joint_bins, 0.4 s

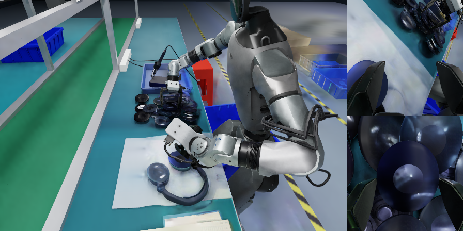R joints -30 -56 34 41 0 -31 58, 228 -240 25, 11 47 -87, 99 -1 11, 68. L joints -2 63 -15 -24 -70 32 -28, 185 73 114, 28 -86 -44, -62 -51 60, 59. Camera 227 576 555, -2 -81 -58, -100 1 1

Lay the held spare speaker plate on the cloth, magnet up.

127 127 128 127 129 129 129 86 136 104 137 151 134 116 81 184
